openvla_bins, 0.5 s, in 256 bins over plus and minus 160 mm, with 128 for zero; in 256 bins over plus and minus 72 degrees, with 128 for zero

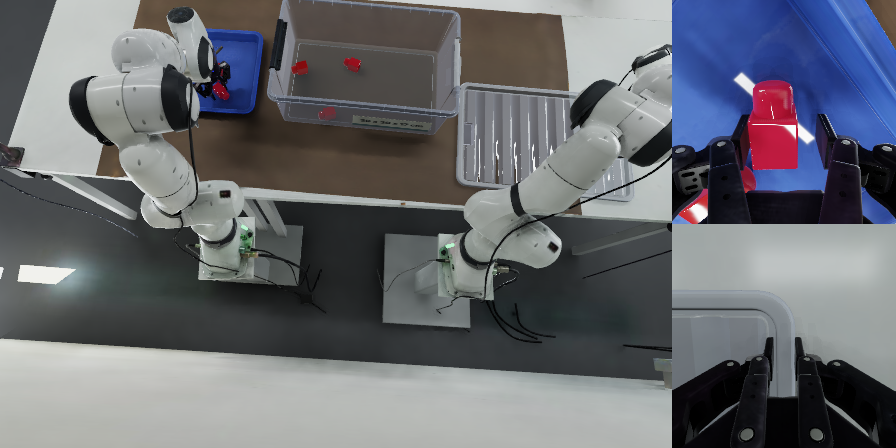R 1004 -395 1317, 2 0 100, 99 10 -2, 21. L -407 -458 1317, -2 26 97, -71 68 -20, 51. Camera 1180, 1 -26 -97

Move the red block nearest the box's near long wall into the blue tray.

128 128 128 128 128 128 1 152 112 61 126 131 131 253
